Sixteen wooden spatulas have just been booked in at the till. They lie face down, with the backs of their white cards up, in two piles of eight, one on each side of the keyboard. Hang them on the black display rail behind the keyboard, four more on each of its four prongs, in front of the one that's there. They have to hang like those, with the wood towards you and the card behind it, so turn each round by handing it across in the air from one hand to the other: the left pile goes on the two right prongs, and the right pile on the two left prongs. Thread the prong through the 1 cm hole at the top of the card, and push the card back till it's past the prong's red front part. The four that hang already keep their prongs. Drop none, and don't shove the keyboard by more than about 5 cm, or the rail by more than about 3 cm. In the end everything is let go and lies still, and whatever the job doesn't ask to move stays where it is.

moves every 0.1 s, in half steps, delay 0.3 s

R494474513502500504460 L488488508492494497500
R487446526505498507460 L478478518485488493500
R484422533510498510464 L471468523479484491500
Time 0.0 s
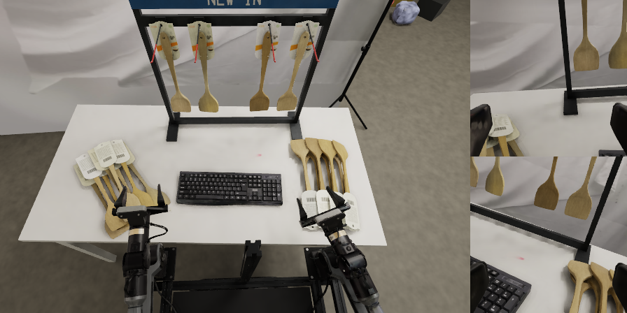C559 R567700333471510595593479531100 L426694337488503599599513511100

R482406539516498512483 L465466528477484490500
R481404543516498515494 L462470531477484487500
R482410545514500514500 L463474534477484487500
R481410546517500514500 L459476536477484487500
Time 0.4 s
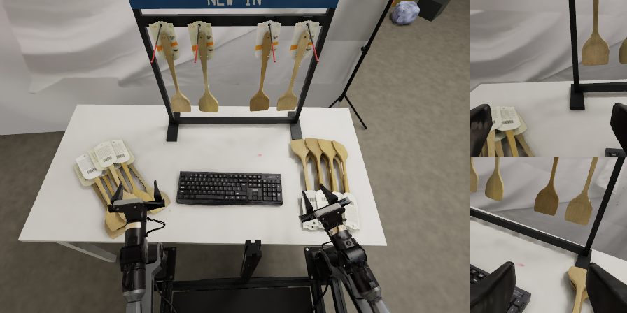C559 R566695337470509595593480531053 L423691340482512598598512516100

R480410551517502514500 L457476538478482485500
R480412551517502514500 L456478536478482485500
R480412551517506511500 L453482539478484485500
R479414552518508509500 L448486540477482487500
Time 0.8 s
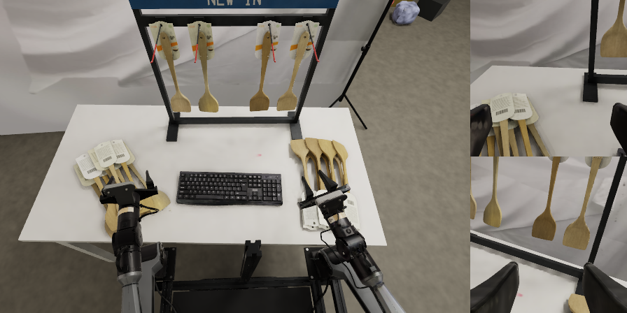C559 R563682344469501595594484531050 L417686345474527593597510524100

R482418552518510509500 L449488539477484487500
R483420553518512509500 L446490539477484487500
R480420553518512509500 L442492538477484487500
R479422552517512508500 L442496538477484487500
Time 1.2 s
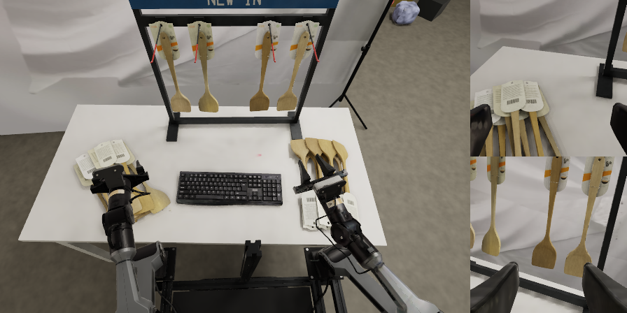C559 R559670352469491595595488529050 L409683352468541586595507532100

R477422551517514508500 L440498537478484485500
R475422551517516508500 L439502535477484484500
R474424548517516508500 L438504533477486484500
R473424550517518508500 L437506531477486484500
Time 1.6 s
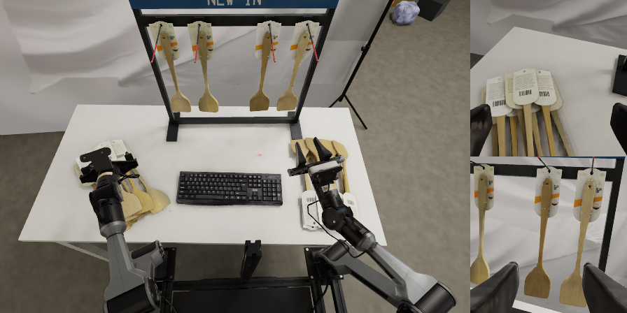C559 R555658360476482595597491523050 L399682358464554576592506539100

R471424549515520510500 L435510530477486484500
R471426546514520508500 L436508529478486485500
R468432544512520507500 L432514528477486484500
R470434540512520507500 L432516525477486484500
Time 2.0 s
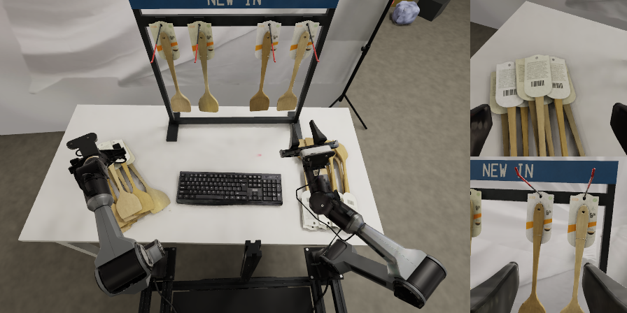C559 R550647368484473595599494515050 L389684364463567564589504546100

R473442534512518507500 L435516520478486485500
R481462523508514503500 L458510510486490489500
R495480516504508501500 L465510505487492490500
R502490514 L466508504489492491500
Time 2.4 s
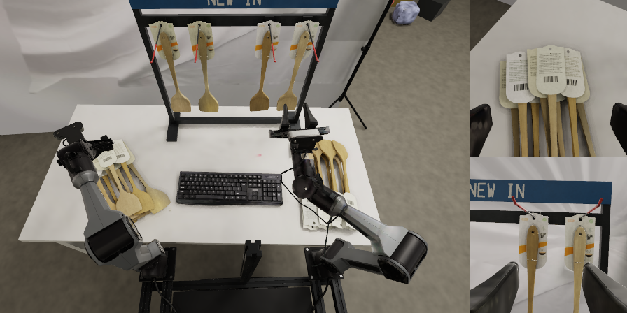C559 R545636376495467594600498505050 L378686369465578552586504552100

R503492512 L467508507488492493500
R503492512 L471508505489494494500
R498494512 L475508503492494494500
R497496510 L479506501494494495500
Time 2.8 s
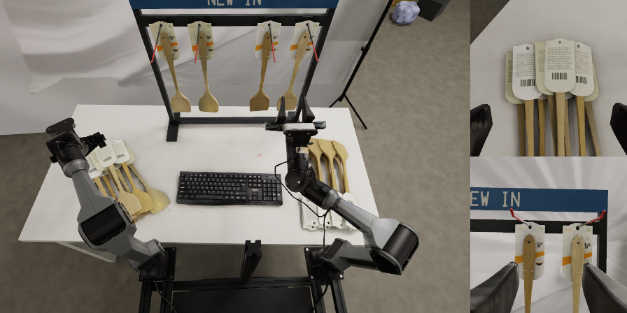C559 R544633378499465594600499500050 L372688370468583545583503555100

R494494511503500500500 L479504501495494496500
R494494511 L480504502495496496500
R495494509 L479504501495496496500
R497492508 L486502499494496498500
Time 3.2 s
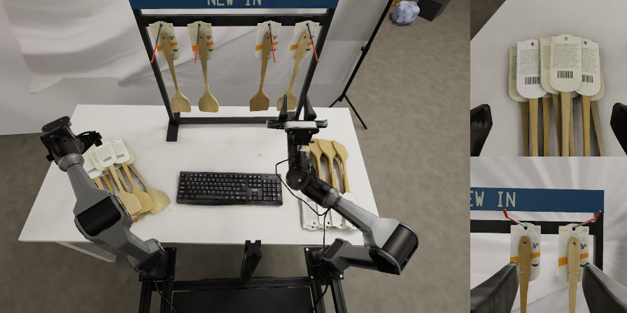C559 R545633379500465594600499499050 L368690371469586540582503557100

R497494508 L491500498
R495494506 L496500499
R493494505
R493494505
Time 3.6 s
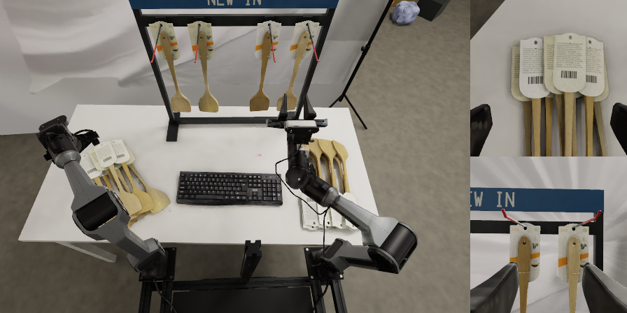C559 R545633380501465594600500499050 L366691372470588537581503558100

R493496505
R495498503
R496498502
hold
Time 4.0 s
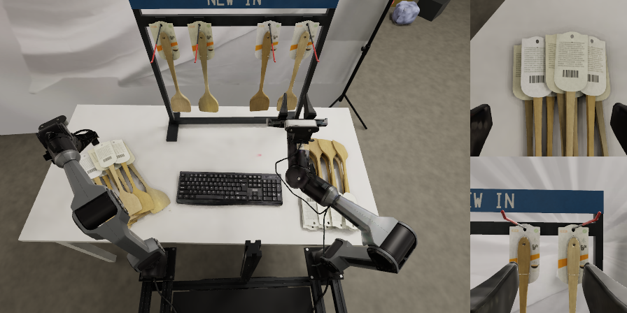C559 R545632380501464593600500499050 L365691372470588536581503558100

hold
hold
hold
L508528503497502495460
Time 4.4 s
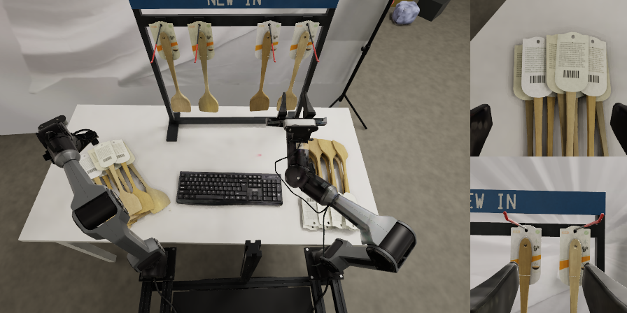C559 R544632380500464593600499499050 L365691372470588536581503559100

L514558508493504489460
L518578512490504487460
L522590515488506486478
L525590520491506485491
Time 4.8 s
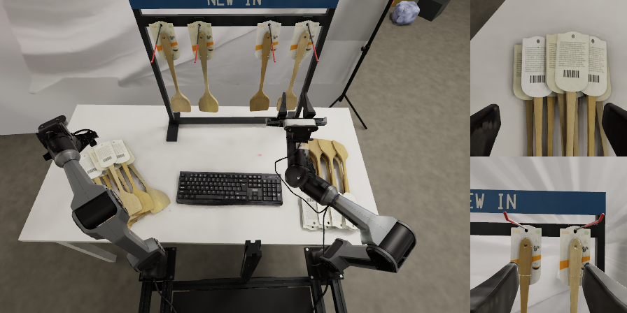C559 R544632380500464593600499499050 L365692371471589535581503559075

L525586520493506487500
L523586519494506488500
L522588517494506488500
L522586515496506489500
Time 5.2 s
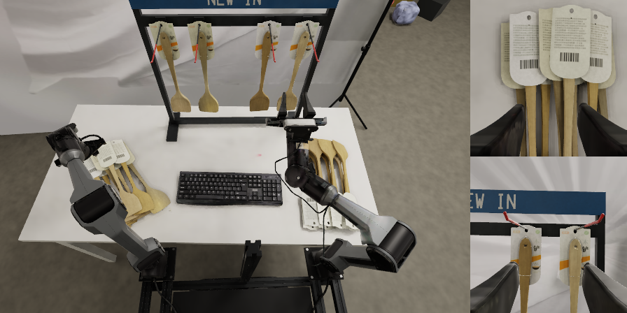C559 R544632380500464593600499499050 L368706372478593528582502557044

L520588513497504490500
L520588513498504493500
L517586514499504494500
L514558511
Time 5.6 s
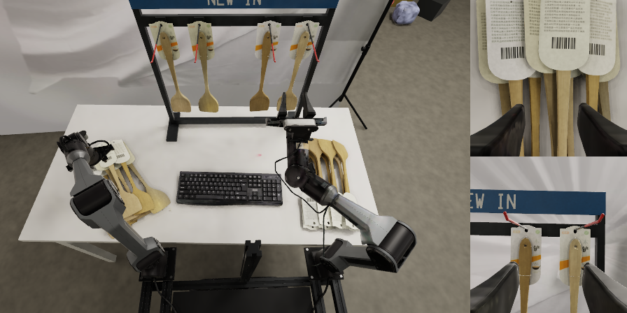C559 R544632380500464593600499499050 L370720373484596524583500556044

L512548507
L511542506
L511544506
L511542506
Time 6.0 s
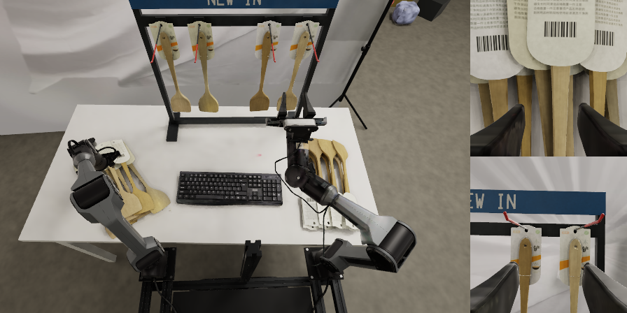C559 R544632380500464593600499499050 L372732374487597522583499555044

L511536506
L511526506502502497500
L509522505
L509520505
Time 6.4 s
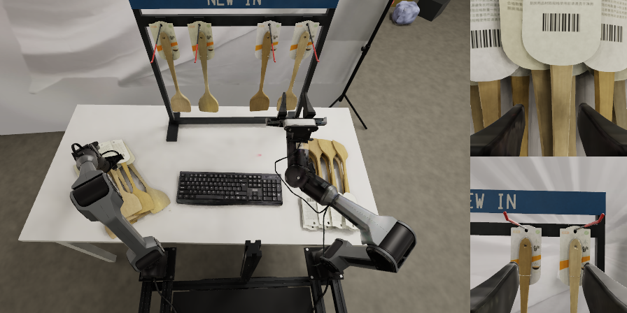C559 R544632380500464593600499499050 L372737374487596523583499555044

L509522502
L509524502
L509522502
L509516502
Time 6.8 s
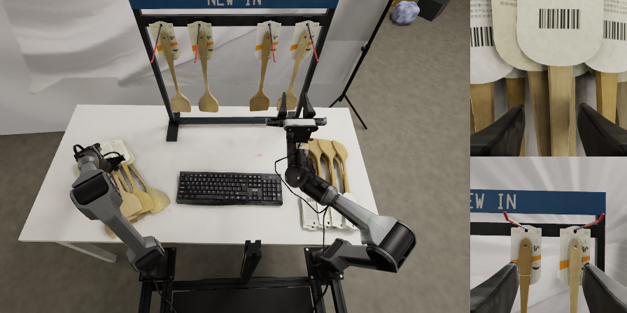C559 R544632380500464593600499499050 L372741375487596523584498555044

L509510502
L509506502
L509506502
L509506502
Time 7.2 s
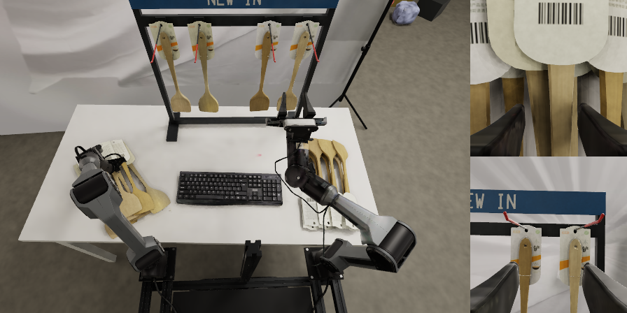C559 R544632380500464593600499499050 L372743375487596523584498555044

L506504502
L504502501
hold
hold
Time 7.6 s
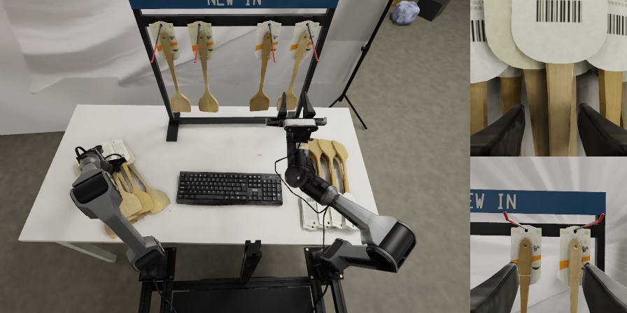C559 R544632380500464593600499499050 L373744375488596524584497555044

hold
hold
hold
R489510504499488504500 L503500502500500500460
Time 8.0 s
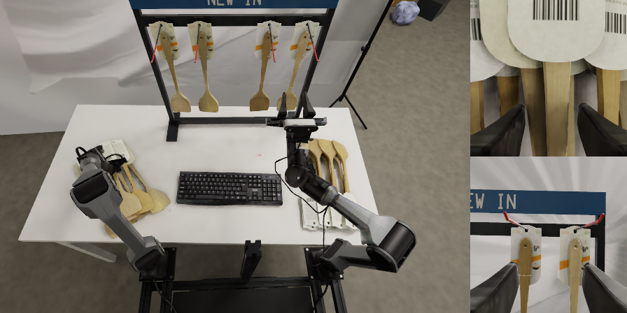C559 R544632380500464593600499499050 L373744375488596524584497554044

R481520508501478508500 L506500505500500500460
R470528509498468512500 L505498504500500500471
R465532508498464512500 L502498501499500502483
R462530506497464513500 L504486501500500500484
R462528503497464513500 L508474499501500498484
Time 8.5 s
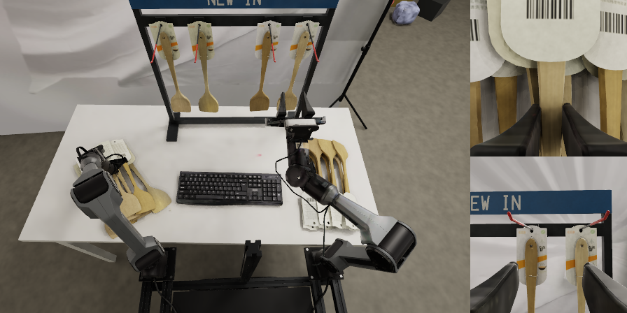C559 R543633381495463593600502506050 L374744375488596524584497554017

R464526500497468510500 L527454496504506495490
R467522499497472510500 L545434495507512491490
R470520499495474509500 L559424493509516489490
R474516497497476508500 L569428491510518487490
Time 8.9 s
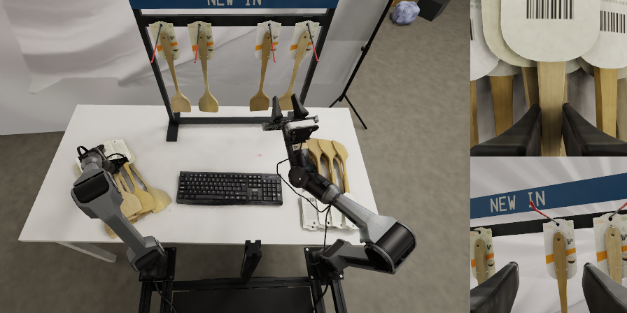C559 R537637382480463591596510525050 L375743375489596524584496553017

R475516496497476508500 L574434487511518486490
R475514496497478508500 L575436486514518486490
R481514498496484505500 L557452489512514489490
R482512496496484505500 L557452489512514489490
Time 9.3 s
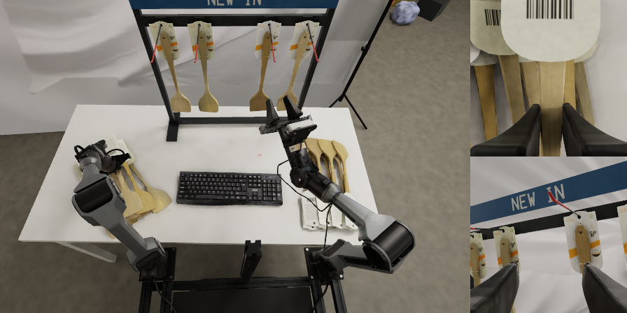C559 R533638382469463588591515538050 L384732375496595530588489546017

R481510495496482505500 L563450489514516488490
R477510494497478508500 L575442486516518487490
R482510496496484505500 L560454489513516490490
R484508495496482505500 L560454489514516488490
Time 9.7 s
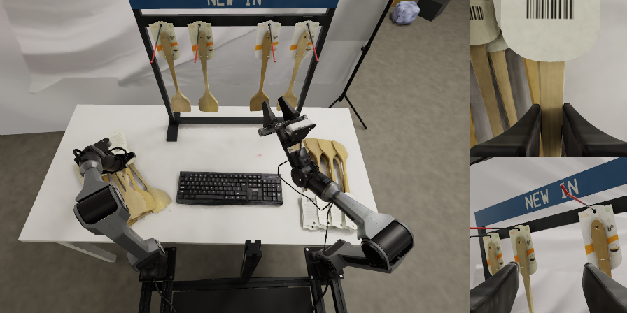C559 R530639381463463585587518546050 L392726374504593536590481539017

R483504492498482506500 L564450487516516487490
R481502492497478508500 L575442486518518487490
R485500493498484506500 L560454489514514488490
R486496492498484506500 L561454487516516490490
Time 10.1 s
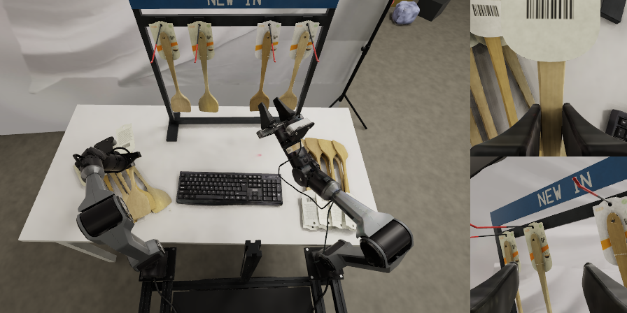C559 R526640381455463581580522555050 L402718372513589544592472529017

R485490490499482507500 L568450485518516487490
R483486489498478509500 L576442484521518486490
R487486490501482508500 L561454487517516488490
R489482488501482508500 L562452486517516488490
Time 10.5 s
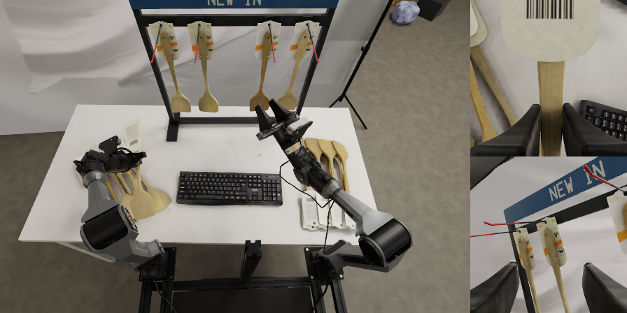C559 R524641380448463577574526562050 L412711370522584550592465519017

R488478486501482508500 L566448484520516488490
R487474484501478511500 L576440481522518485490
R488478486503482510500 L560454486517516488490
R490476484503482510500 L561452485517516488490
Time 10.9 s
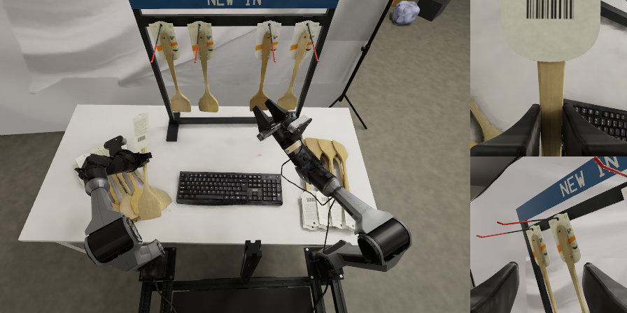C559 R522641379442464573568529568050 L420705369530578555591459509017

R490474484501480508500 L565448483520516488490
R491470483500478510500 L577440480524520486490
R492476484501482508500 L559454483517516488490
R491476483500482510500 L559452483517516488490
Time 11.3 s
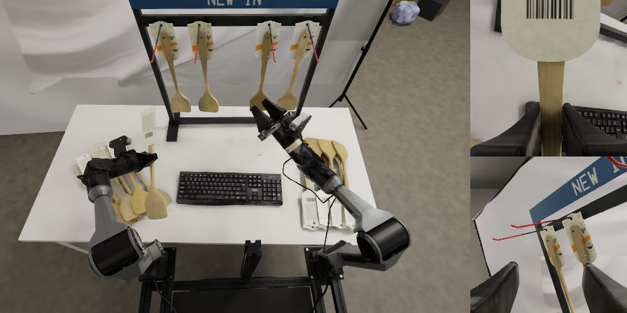C559 R519638378436462567559533574050 L430696367539569562588453497017

R492474481500480510500 L563446481518516487490
R492470478498476512500 L574436477522520485490
R494474482500482510500 L556450481518516487490
R494474482499482507500 L557450479517516485490
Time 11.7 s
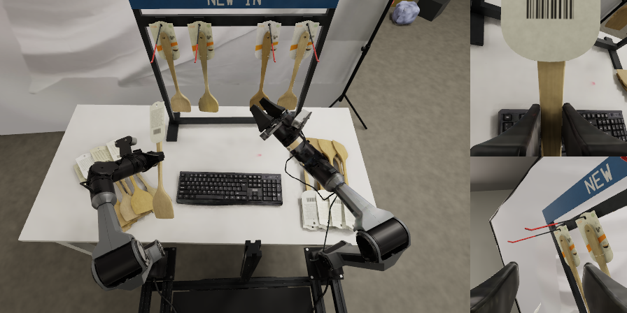C559 R518636376432461562551536578050 L440689365547560565585449485017

R495472481498480509500 L563446476518518487490
R495470478497476510500 L572436473521522483490
R495476481498480509500 L556448478516518487490
R495476481498480509500 L556446475516518487490
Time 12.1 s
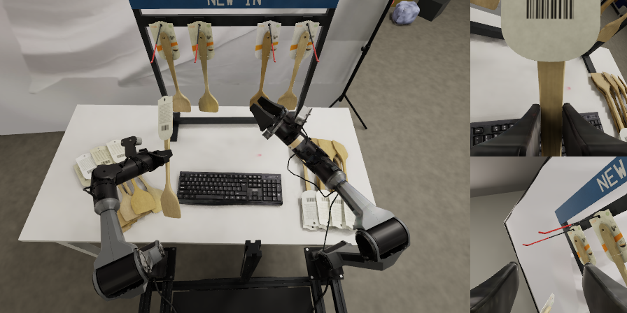C559 R517633374428460556542539582050 L448682363556549567580446474017

R495472478498480509500 L560442473517520485490
R494470475498476509500 L569432468521524483490
R496474479499482507500 L551444474516518487490
R495476478498480509500 L551440471517520488490
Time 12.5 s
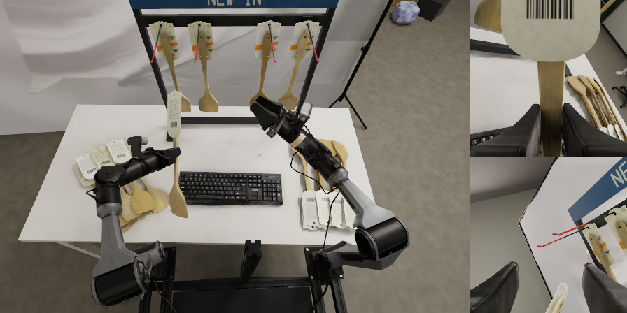C559 R516630372424459550532543585050 L457675360564540565573443462017

R496474476497480508500 L555434470518522487490
R496470473495476509500 L564422464521526483490
R496476479498482506500 L548436472517520488490
R496476476498480506500 L545434469517520488490
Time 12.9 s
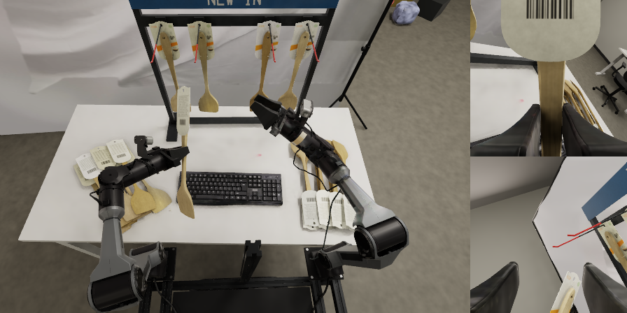C559 R515627369421457543522546586050 L466668357573530562565442452017

R494476475497478508500 L550428466518522487490
R492472471495476509500 L558418459521526483490
R491470470495474509500 L559412458522528482490
R491470470497474508500 L556412458522528482490
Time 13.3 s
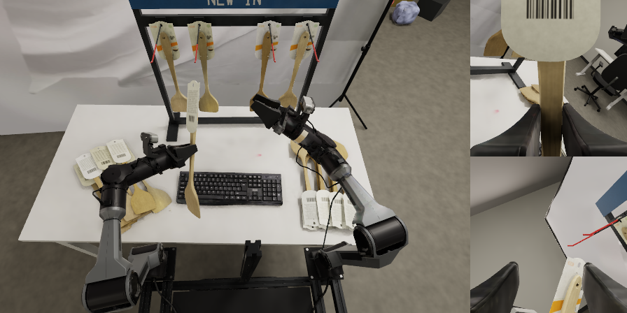C559 R514624367418456538514548586050 L472661355579522557557442443017

R491470470497474508500 L551418461518526484490
R493478477498480506500 L535440472514520488490
R491482480499484504500 L529448480512516489490
R488484480499486504500 L525454484510516490490
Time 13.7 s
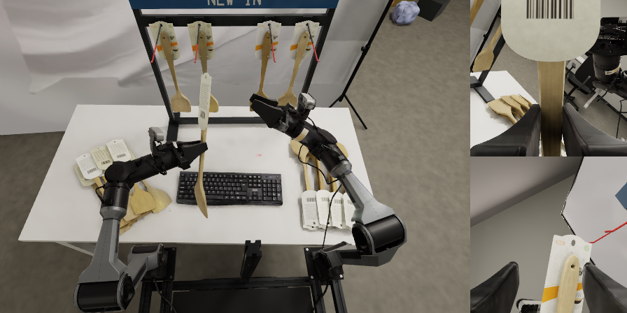C559 R513619363415454528500552585050 L483648348589508546542444428017

R485484480501486506500 L524454483510516490490
R485484480502486504500 L520460485509514492490
R487486482502486504500 L517466485508512493490
R489486481502488504500 L516468487507510495490
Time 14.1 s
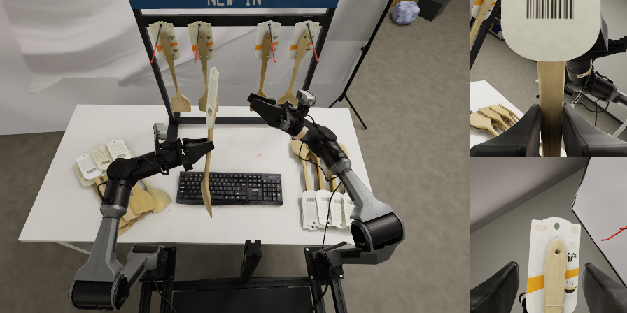C559 R511617362414453523493554584050 L488640345592501538533447422017

R491488483502490504500 L514468486507510495490
R491488483502490504500 L513470487507510495490
R491488483502490504500 L512472489505510494490
R492490484502492504500 L512474489505508494490
